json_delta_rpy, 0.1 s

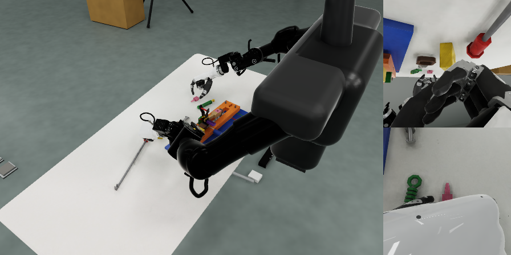R 541 -194 23, 12 64 -76, 98 -19 0, 39, tips -36 114 223, -30 170 204, -40 120 158, -60 125 150, -80 130 142. L 513 114 66, 30 -81 -50, 94 34 0, 34, tips 36 120 223, 31 170 207, 41 123 159, 61 128 151, 82 134 144. Camera -118 796 841, 43 -62 -65, -82 -57 0

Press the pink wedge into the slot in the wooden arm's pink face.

{"right": {"position": {"x": 0.3, "y": 0.7, "z": -2.4}, "grip": 0.38}, "left": {"grip": 0.43}}
